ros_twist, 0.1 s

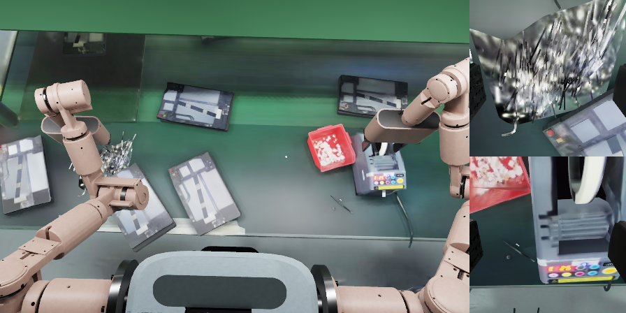R 425 -426 209, 0 -2 -100, -2 -100 2, 82. L 435 426 108, 4 1 -100, 1 -100 -1, 82. Camera 46 -11 1159, 33 0 -94, 3 -100 1

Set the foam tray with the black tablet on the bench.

right_twist: {linear: {x: 0.003, y: 0.036, z: 0.001}, angular: {x: 0.01, y: 0.01, z: 0.01}}
right_gripper: {position: 0.082}
left_twist: {linear: {x: 0.018, y: -0.015, z: 0.010}, angular: {x: -0.03, y: -0.01, z: 0.01}}
left_gripper: {position: 0.082}
